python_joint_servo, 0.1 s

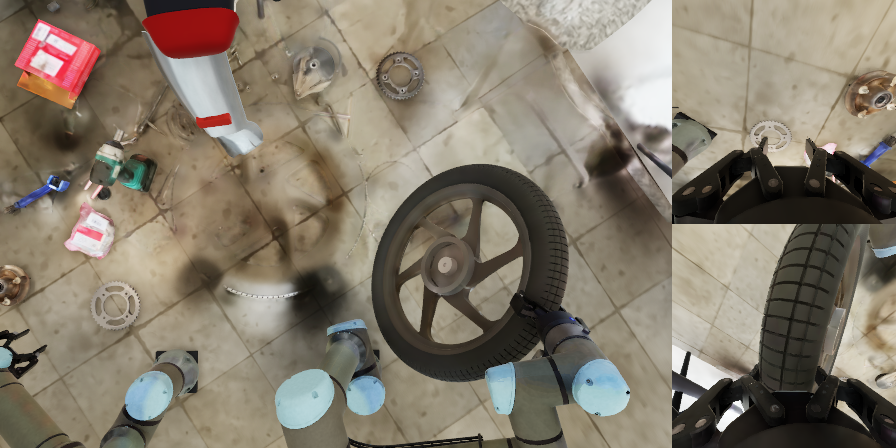R joints 16 -105 87 -89 -77 -51, 307 -670 479, 29 -19 -94, 36 93 -8, 84. L joints 152 -97 120 -106 -113 109, 149 651 178, 29 -28 -91, 69 72 0, 64. Camera 449 -196 1374, 3 -2 -100, 0 -100 2
right.servo_j([0.283, -1.825, 1.511, -1.548, -1.349, -0.883])
right.gripper.move(0.084)
left.servo_j([2.658, -1.691, 2.099, -1.857, -1.975, 1.894])
left.gripper.move(0.064)

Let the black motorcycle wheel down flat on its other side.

right.servo_j([0.254, -1.809, 1.512, -1.540, -1.319, -0.904])
right.gripper.move(0.060)
